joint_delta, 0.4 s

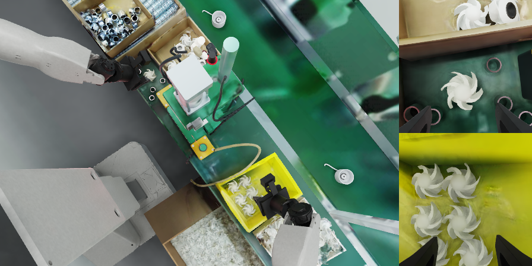R joints -62 -61 92 87 -26 -22 62, 510 -295 73, -18 40 -90, 97 -9 -24, 54. L joints 8 75 -51 -121 91 20 -40, 415 314 67, 50 -7 -86, -10 -99 2, 60. Camera 397 -85 1117, 6 9 -99, 82 -58 -1

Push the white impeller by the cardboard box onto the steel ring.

R500500500500500500500499 L495519490500439500546501
